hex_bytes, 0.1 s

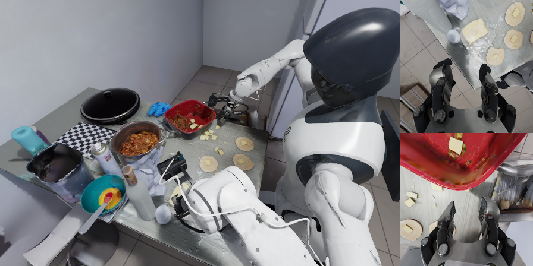R 127 704 808, -36 93 8, 21 0 98, 50. L -35 517 236, -29 87 40, 81 1 58, 51. Camera 1045, 0 71 70, 100 0 0

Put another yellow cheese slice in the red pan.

7E6803832800800800937800800800800800800948
